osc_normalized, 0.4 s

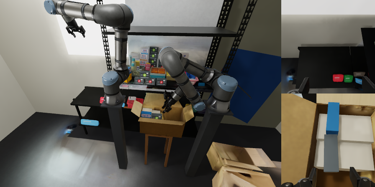R 102 -17 -150, -1 49 -87, 100 3 0, 60. L 382 770 412, 48 -3 -88, -3 -100 2, 87. Camera -798 95 629, 83 9 -56, 10 -99 0

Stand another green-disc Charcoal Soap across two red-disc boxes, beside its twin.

[0.000, 0.004, -0.003, 0.000, 0.000, 0.000, -0.38, 0.000, 0.000, 0.000, 0.000, 0.000, 0.000, -0.99]
